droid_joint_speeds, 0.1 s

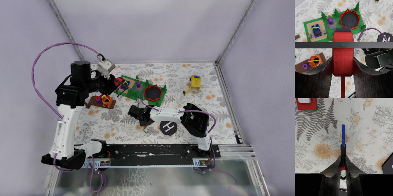R joints 66 113 78 -40 18 54, 182 47 41, 38 9 -92, 19 -98 -2, 9. L joints -11 67 95 -64 24 15, 253 191 377, 65 -54 -54, -63 -77 0, 34. Camera -170 14 965, 51 2 -86, 0 -100 -2

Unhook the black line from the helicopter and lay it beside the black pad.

[0.00, 0.00, 0.01, 0.01, -0.01, 0.00, 1.00, 0.00, 0.00, 0.00, 0.00, 0.00, 0.00, 1.00]
